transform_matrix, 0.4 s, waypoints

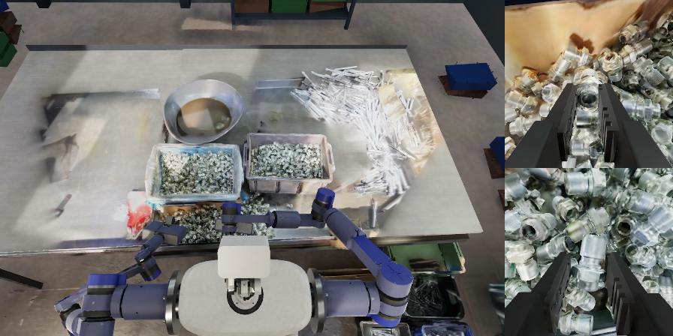R 353 39 70, 40 -7 -92, -16 -99 1, 21. L 362 307 85, 69 -19 -70, -21 -98 5, 13. Camera -125 -7 1334, 52 -2 -85, -2 -100 1
right matrix: 0.905 -0.156 0.396 0.353 -0.141 -0.988 -0.068 0.039 0.402 0.006 -0.916 0.070; gripper: 0.021
left matrix: 0.689 -0.213 0.692 0.362 -0.115 -0.976 -0.185 0.307 0.715 0.048 -0.697 0.085; gripper: 0.013

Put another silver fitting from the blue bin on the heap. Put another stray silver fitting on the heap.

right matrix: 0.902 -0.146 0.405 0.353 -0.132 -0.989 -0.062 0.040 0.410 0.003 -0.912 0.064; gripper: 0.033
left matrix: 0.685 -0.215 0.696 0.366 -0.115 -0.975 -0.188 0.306 0.719 0.048 -0.693 0.080; gripper: 0.026
